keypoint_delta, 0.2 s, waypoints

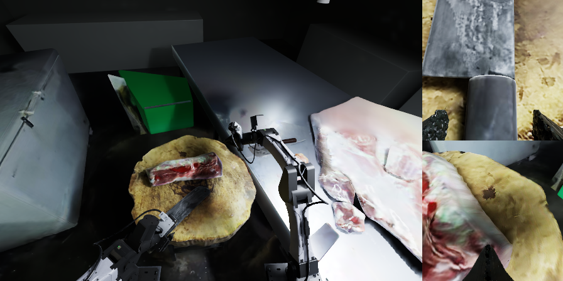R 86 655 592, -88 44 20, 22 1 98, 0. L -175 810 219, 34 79 52, 75 10 -65, 66. Camera 850, 1 74 68, 100 -2 0

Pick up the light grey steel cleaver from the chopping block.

R499500500501500497501501498 L500517498496500503504500498
